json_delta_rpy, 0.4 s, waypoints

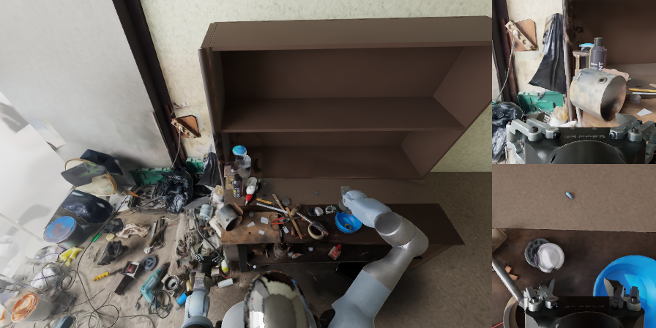R 586 -476 105, 31 -1 -95, -2 -100 1, 75. L 426 220 118, 96 -14 -25, -14 -99 -1, 103. Camera -43 63 1283, 66 -3 -75, -5 -100 0

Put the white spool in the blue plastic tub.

{"right": {"position": {"x": 22.7, "y": 55.7, "z": -11.0}, "rotation": {"roll": 0.6, "pitch": -4.4, "yaw": -3.6}, "grip": 0.73}}
